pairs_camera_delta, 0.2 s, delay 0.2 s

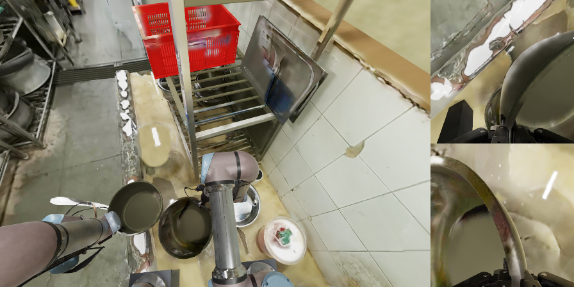R -104 450 1233, -35 73 58, 61 -29 74, 4. L -478 429 855, 35 46 81, 39 -86 32, 4. Camera 1432, 4 -53 -85

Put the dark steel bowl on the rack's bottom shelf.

R: position x=+1 y=-10 z=-13 rotation rx=+0.0 ry=-0.1 rz=+0.1 grip=-4 | L: position x=+0 y=+0 z=+0 grip=-4
